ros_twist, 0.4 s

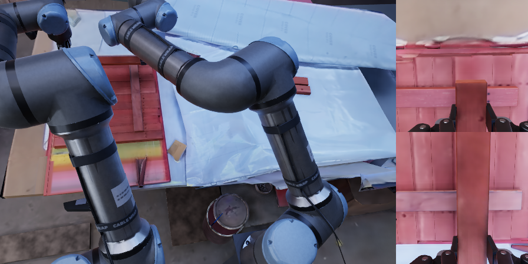R 760 49 120, 1 3 -100, 100 0 1, 35. L 760 318 134, 1 4 -100, 100 0 1, 35. Camera -73 47 908, 51 -17 -84, -17 -98 9

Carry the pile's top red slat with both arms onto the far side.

right_twist: {linear: {x: 0.006, y: 0.018, z: -0.042}, angular: {x: 0.01, y: 0.00, z: 0.00}}
right_gripper: {position: 0.000}
left_twist: {linear: {x: 0.006, y: 0.017, z: -0.040}, angular: {x: 0.00, y: 0.00, z: 0.00}}
left_gripper: {position: 0.000}
